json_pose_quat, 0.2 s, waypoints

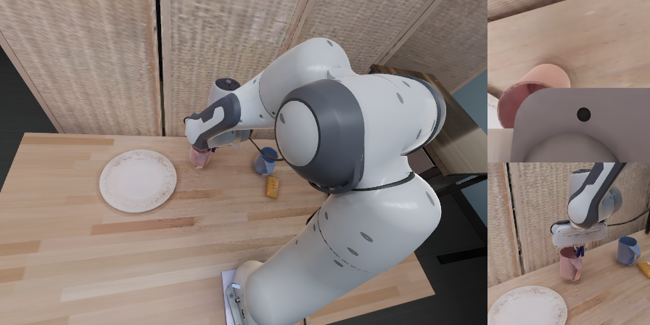R 475 113 120, -1 0 -100, -23 -97 0, 4. Camera -1 251 804, 49 -30 -82, -16 -95 26
{"arm": {"position": [0.475, 0.113, 0.120], "rotation": [0.000, 0.993, -0.118, -0.004], "gripper": 0.004}}

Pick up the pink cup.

{"arm": {"position": [0.466, 0.105, 0.123], "rotation": [0.001, 0.981, -0.196, 0.000], "gripper": 0.000}}
